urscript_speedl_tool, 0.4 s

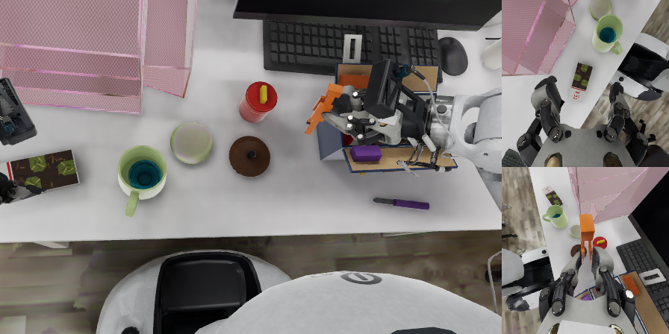R 273 612 236, -80 55 25, 30 0 95, 18. L -169 659 141, 49 82 31, 54 0 -84, 88. Camera 851, 23 95 22, 97 -24 0

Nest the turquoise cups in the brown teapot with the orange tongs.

speedl(in_tool([0.045, -0.058, 0.082, 0.17, 0.00, -0.11]), a=5) # right
rq_move(221) # right
speedl(in_tool([0.000, 0.000, 0.000, 0.00, 0.00, 0.00]), a=5) # left
rq_move(68) # left
